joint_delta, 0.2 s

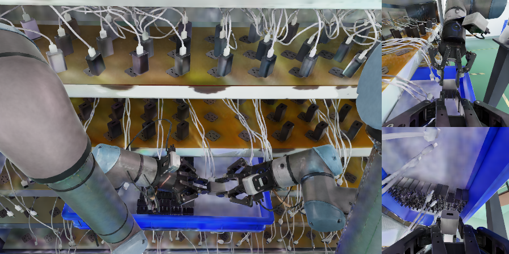R joints 84 -71 150 -174 -37 -101, 366 -92 -55, 15 79 -59, -97 -1 -25, 35. L joints 36 -53 134 -223 -112 -153, 364 -41 -45, 13 -81 -57, -99 -5 -15, 24. Camera -110 6 661, 71 -2 -70, -1 -100 1

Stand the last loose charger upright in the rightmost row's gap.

R500500500500500500465 L499504497501499497476
